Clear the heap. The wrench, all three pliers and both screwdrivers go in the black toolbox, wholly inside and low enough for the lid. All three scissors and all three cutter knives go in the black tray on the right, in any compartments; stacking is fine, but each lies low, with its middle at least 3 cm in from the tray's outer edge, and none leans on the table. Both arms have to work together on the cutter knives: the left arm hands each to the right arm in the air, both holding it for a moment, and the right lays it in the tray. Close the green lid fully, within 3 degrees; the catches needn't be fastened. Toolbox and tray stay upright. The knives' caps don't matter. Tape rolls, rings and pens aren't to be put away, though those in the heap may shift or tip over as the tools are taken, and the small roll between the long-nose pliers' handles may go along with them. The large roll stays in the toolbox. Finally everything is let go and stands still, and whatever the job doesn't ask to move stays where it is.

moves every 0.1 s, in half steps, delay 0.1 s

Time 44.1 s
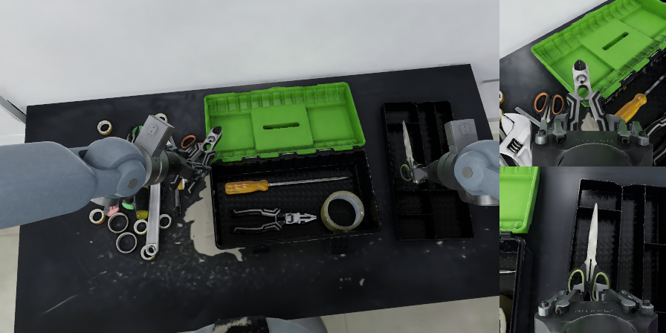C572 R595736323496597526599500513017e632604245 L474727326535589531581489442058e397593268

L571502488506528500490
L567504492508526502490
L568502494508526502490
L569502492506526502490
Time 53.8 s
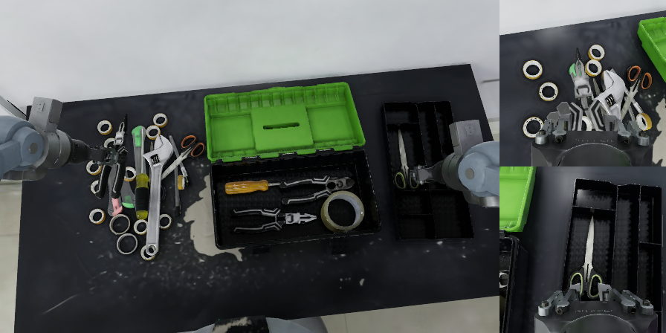C572 R598736323497596526599500513026e625593253 L423733330530593523594475478048e383595254

R496502498
R496502498
hold
hold
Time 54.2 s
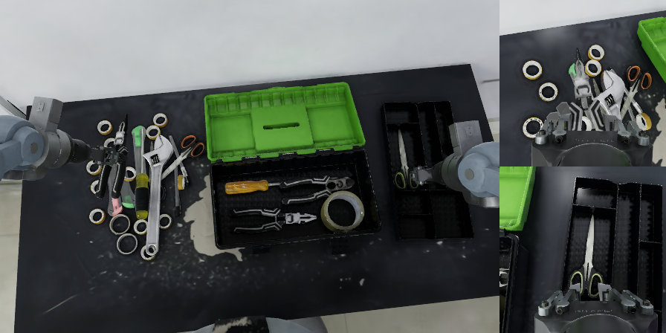C572 R598737323497597526599500514026e625593253 L423733330530593523594475479048e384594254

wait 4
L518494493502508502490
L537490486504516502490
L557486477504522502490
L565482476504526502490e526472509
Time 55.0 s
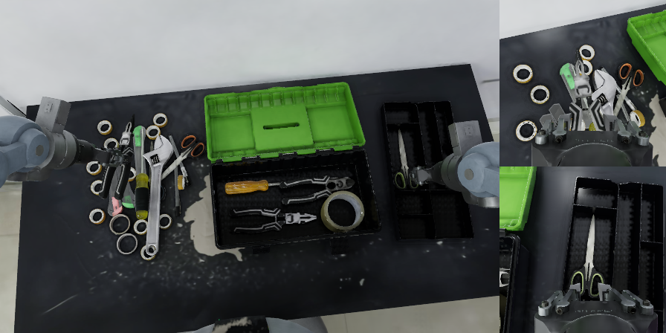C572 R597737323496597526599500514026e625593253 L428731329531593522593476471048e385592255

L569480476506528502490e529470514
L566484474506528502490
L566488468504530502490
L570486472504530502490
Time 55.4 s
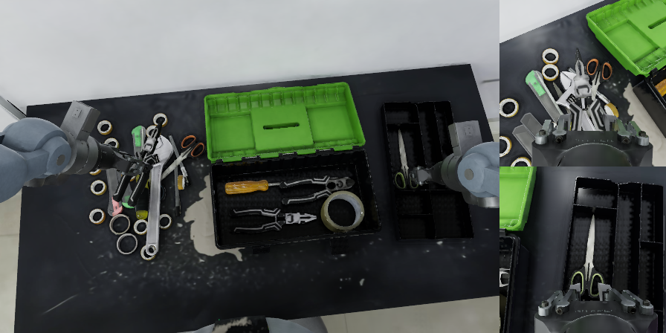C572 R597737323496597526599500513026e625593253 L441727324533592520585480452048e390587257

L570488474504530502490
L570492474506530502490
L570494474506530502490
L570496472504530502490
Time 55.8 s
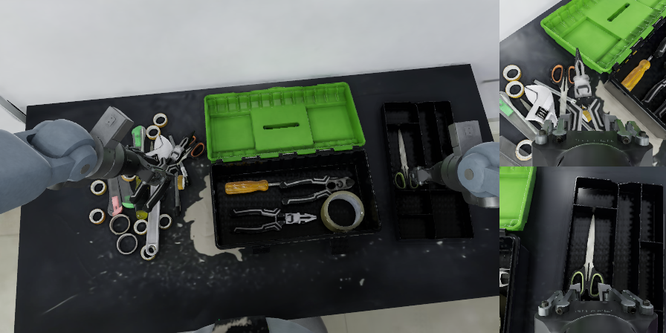C572 R597737323496597526599500513026e625593253 L456725319535592516573484434048e395585260

L568500472504530502490
L568504470506532502490
L568504470506532502490
L568504470504530502490
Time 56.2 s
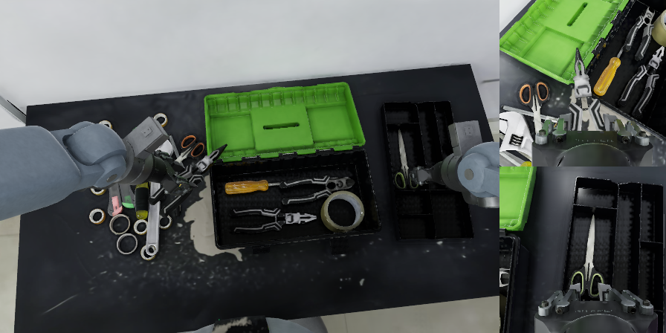C572 R597737323496597526599500513026e625593253 L470725314536592512556488418048e402583265

L568504474504530502490
L570504474504530502490
L568504472506528502490
L568504472506530502490
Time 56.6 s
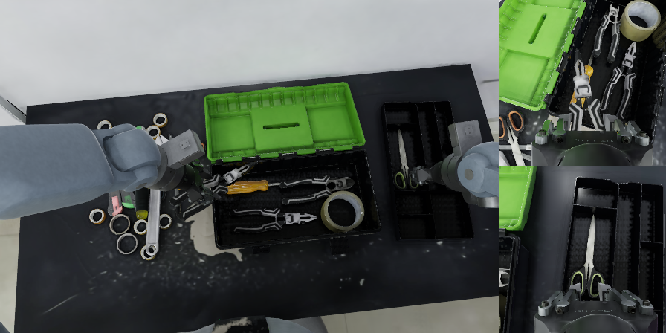C572 R597737323496597526599500513026e625593253 L484725309537593507537493408048e411582271

L568504470504530504490
L568502474504528502490e523520525
L565502478506528502490e513528525
L567502478506526502490
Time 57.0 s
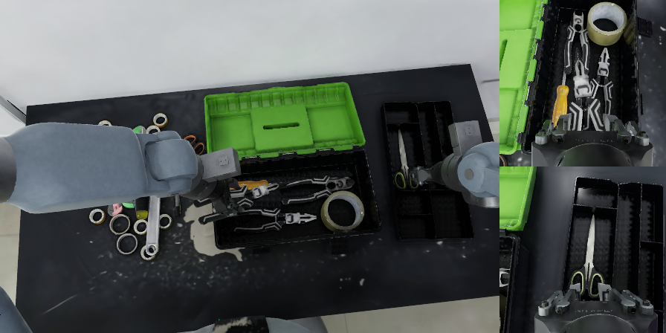C572 R597737323496597526599500513026e625593253 L498725303535593503516497401048e419584276

L567508478506528502490
L563516481504526502490e524540533
L549538487502518502490e506564538
L537554490502512500490
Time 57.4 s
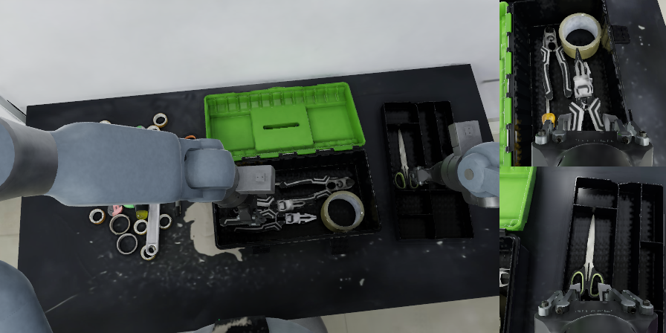C572 R597737323496597526599500513026e625593253 L511728298534594499497500400048e426590282

L516566495502506500490
L506570500e492576530
L496562504e479576523
L500546500
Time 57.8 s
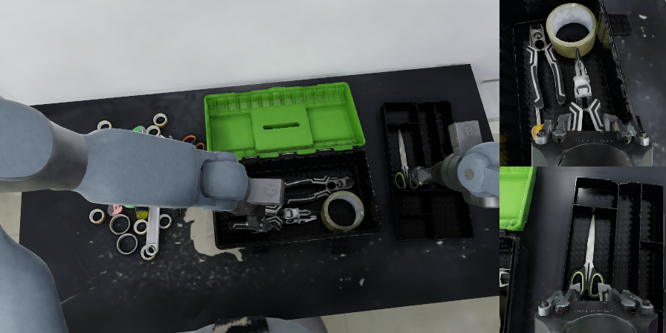C572 R597737323496597526599500513026e625593253 L514741297533594499492501400048e427602288

L504522504500498498514
L502508504500500500511
L500502504500500500509
Le492508500
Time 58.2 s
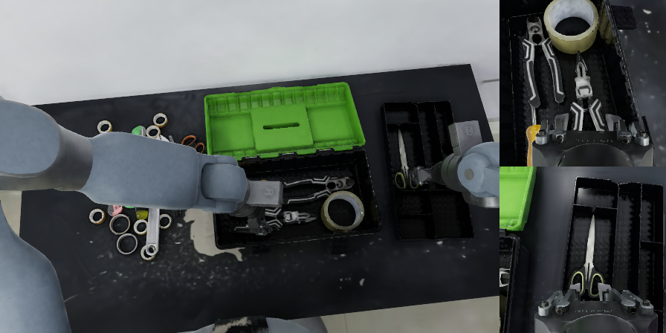C572 R597737323496597526599500513026e625593253 L514745297534594498493501400057e426608290

hold
hold
hold
L496482500
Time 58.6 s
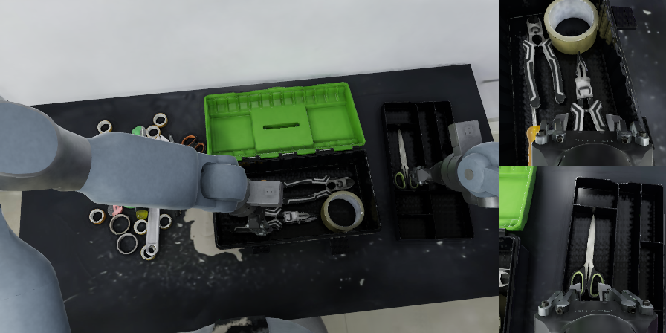C572 R597737323496597526599500513026e625593253 L514745297534594499493501400058e425608290

L498462500
L500432500
L498416498
L492430500502500500478
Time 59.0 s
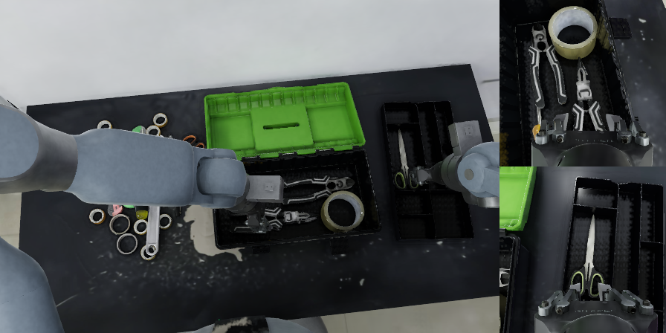C572 R597737323496597526599500513026e625593253 L514735297534594498493501400058e423602287

L486452497502500500478
L488478493500500500485
L496492496
L498500496
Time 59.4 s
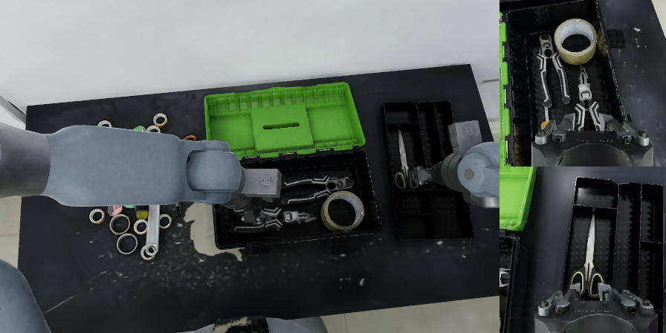C572 R597737323496597526599500513026e625593253 L512727297534594499493502400037e420595283

hold
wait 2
L500500502500498500500e500498500
L498498508498490496500e494498496
L493496520498478492500e484496491
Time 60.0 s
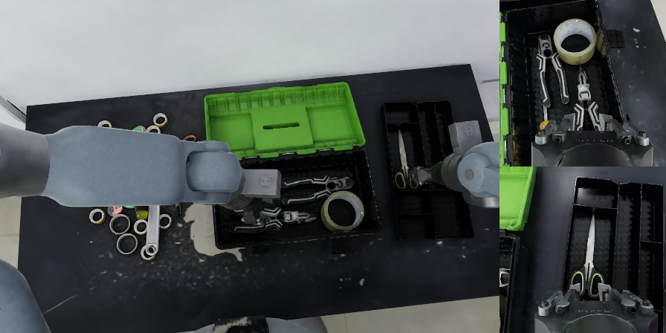C572 R597737323496597526599500513026e625593253 L512727297535594499495501400037e419595283

L484496533499468490500e475496487
L476496541499460488500e469496484
L463496552499450488500e463496480
L447496559499440490500e459496478
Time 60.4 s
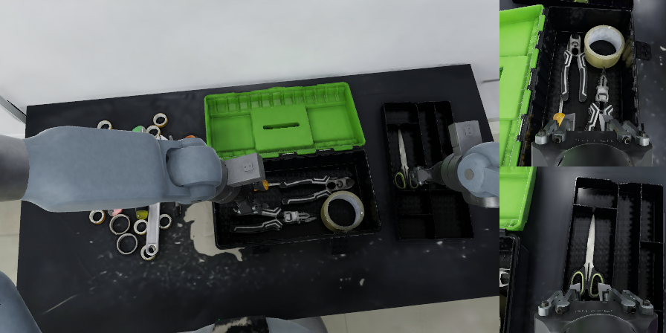C572 R597737323496597526599500513026e625593253 L509725306542591509522499402037e414594280

L428500566498434492500e457496474
L408506563496430494500e458496472
L387512556496428496500e456496469
L371516543496428500500e458498470
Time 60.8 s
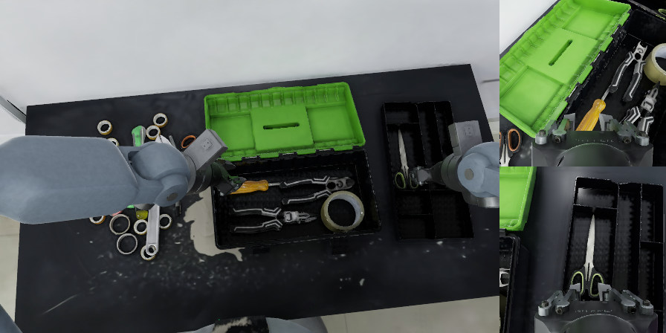C572 R597737323496597526599500513026e625593253 L492726320538588528567495426037e405594274

L360522526494428506500e460500470
L361524506492432508500e464502472
L369524487490438507500e467502472
L381524473487444509500e471502474
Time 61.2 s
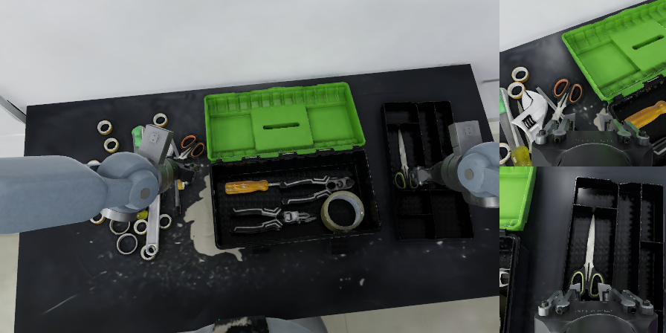C572 R597737323496597526599500513026e625593253 L463730325516591538595495471037e397594268

L402520468489454509500e477502481
L430514470492468506500e483500485
L459508480494482504500e491500489
L484502493498494502500e496500496
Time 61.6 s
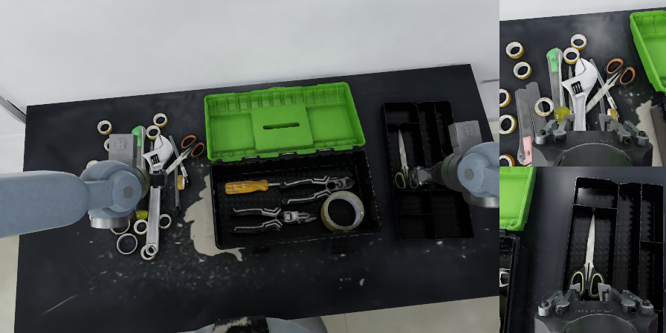C572 R597737323496597526599500513026e625593253 L444734319501594534600499500037e392594264

hold
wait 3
L500522506
L499544514
L497558518500498500500
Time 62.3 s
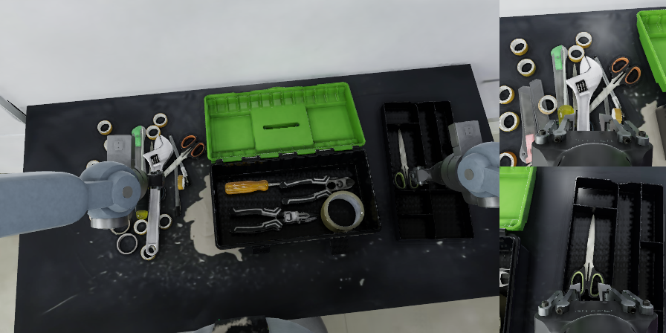C572 R597737323496597526599500513026e625593253 L443736319500594534600499502037e392596265

L495560524e500558530
L497548518e495552520
L497532512
L501524510
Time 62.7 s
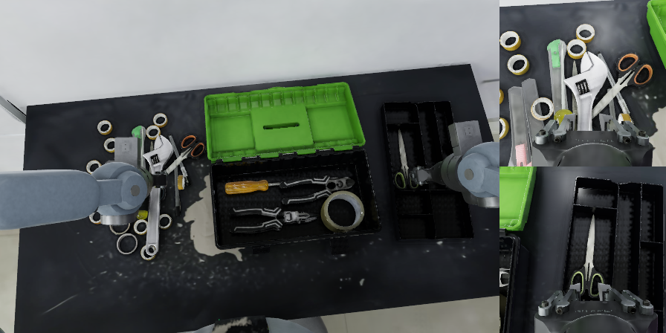C572 R597737323496597526599500513026e625593253 L443747323500594534600499503037e393605271

L501524510
L502514506500500502464
L500504504500498502464e494514500
L502502502500498500476e490512497
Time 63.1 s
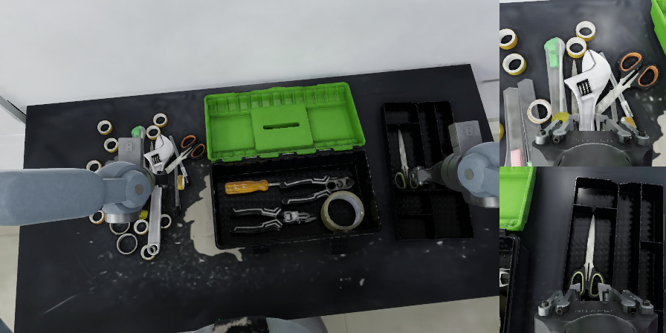C572 R597737323496597526599500513026e625593253 L443750324499594534600500503026e394608273

L500502502500500498476
L500502502500500500476
L500484502
L500466502
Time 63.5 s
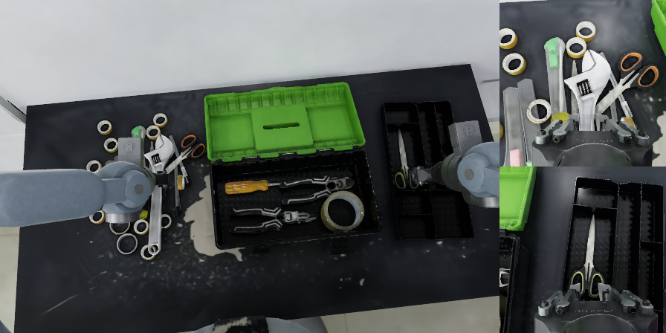C572 R597737323496597526599500513026e625593253 L443750324499594533600500503026e392608271

L502440506
L504424508
L506432508e474474462
L506446508e474490468
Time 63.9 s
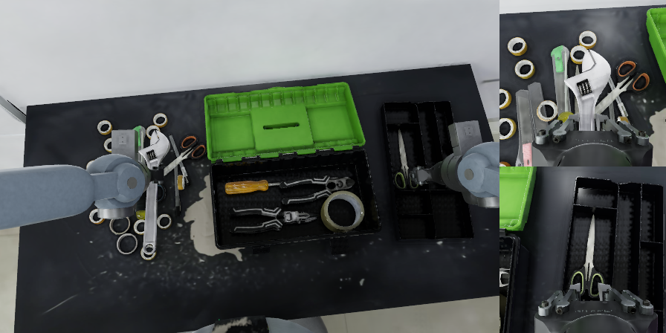C572 R597737323496597526599500513026e625593253 L442739323499594533600500504026e390602267

L504472504
L506486508
L504494506
L504494506
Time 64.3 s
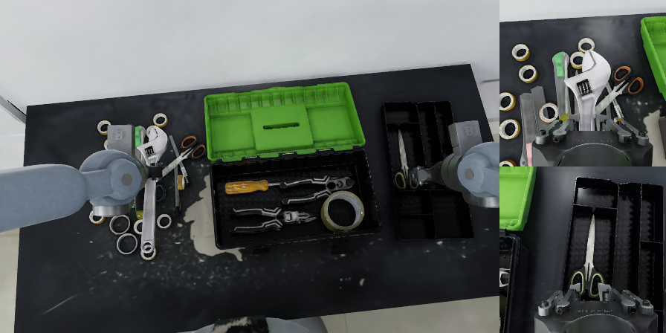C572 R597737323496597526599500513026e625593253 L443735324499594533600500504026e387601264

L504494506
L504494506
L502496504
L500498504
L500498502
hold
L518494501500508500490
L536488500500516500490
L558482501500524500490
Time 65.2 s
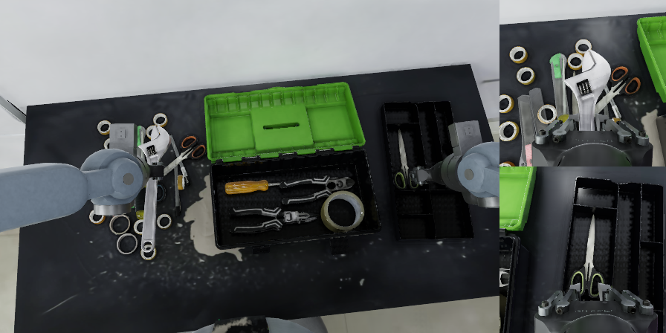C572 R597737323496597526599500513026e625593253 L445734324500594533600500500026e388601264

L564480500500528500490
L568480500500530498490e517496515
L566482500500528500490e517498515
L566486498500528500490
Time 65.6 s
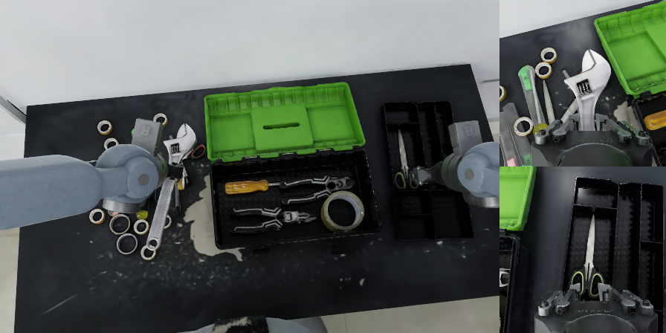C572 R597737323496597526599500513026e625593253 L458730324507594532598500480026e392599267

L568488498500530500490
L564490500500530500490
L566490502500530500490
L566494502500528500490
